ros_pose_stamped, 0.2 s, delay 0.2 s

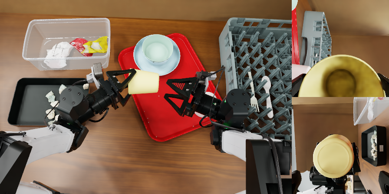R 326 -83 198, 37 93 -1, -3 0 -100, 88. L 352 28 206, 64 -77 -1, 1 0 100, 75. Camera 27 -31 817, 40 2 -91, 5 -100 0
right_pose: {position: {x: 0.3257, y: -0.0827, z: 0.1976}, orientation: {x: -0.697, y: 0.144, z: -0.122, w: 0.691}}
right_gripper: {position: 0.0878}
left_pose: {position: {x: 0.3517, y: 0.0278, z: 0.2058}, orientation: {x: 0.666, y: 0.245, z: 0.238, w: 0.663}}
left_gripper: {position: 0.0752}

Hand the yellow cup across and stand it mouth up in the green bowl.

right_pose: {position: {x: 0.3190, y: -0.0895, z: 0.2034}, orientation: {x: -0.698, y: 0.137, z: -0.124, w: 0.692}}
right_gripper: {position: 0.0876}
left_gripper: {position: 0.0702}
